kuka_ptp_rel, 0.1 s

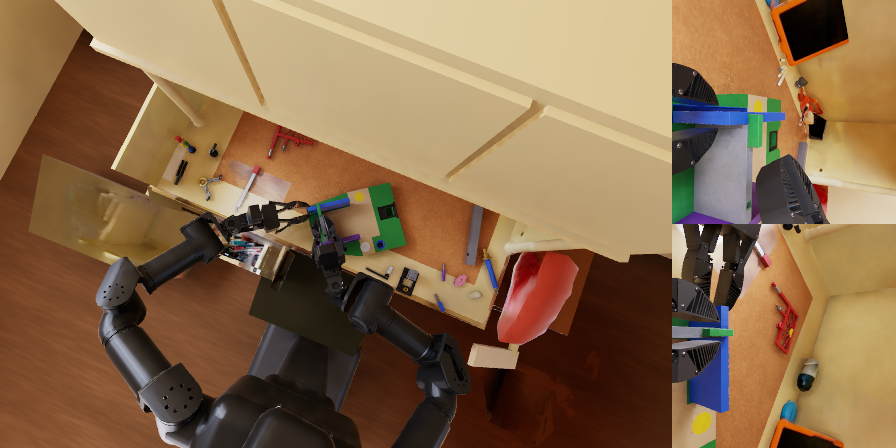R joints -58 -23 70 -109 -81 34 -47, 509 128 140, 71 52 -47, 59 -81 0, 18. L joints -50 67 -78 -92 63 -15 -23, 530 192 75, 57 -78 -26, -81 -59 0, 22. Camera 413 46 1126, 11 4 -99, 38 -93 0

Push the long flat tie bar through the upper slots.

R: GRIP(19.1)
L: PTP_REL {A1 0.19, A2 0.88, A3 -0.01, A4 -0.43, A5 0.20, A6 -0.37, A7 -0.36}
L: GRIP(22.6)
